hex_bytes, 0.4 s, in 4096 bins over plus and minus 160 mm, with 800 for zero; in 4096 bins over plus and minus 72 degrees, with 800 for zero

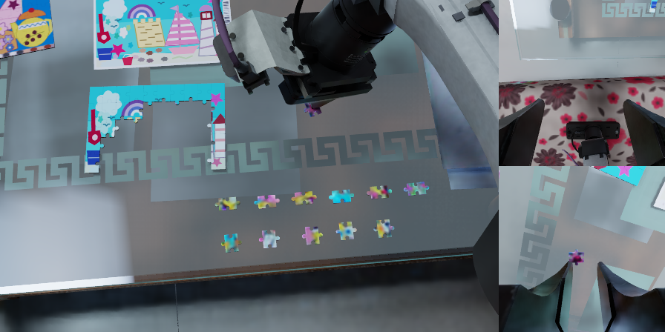R 45 667 313, -48 87 -13, -36 -5 93, 27. L -375 411 97, -2 87 50, 100 -1 6, 87. Camera 704, -3 95 32, 100 3 0

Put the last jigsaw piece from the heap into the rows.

7F47F18188067F9803B0B800800800800800800000
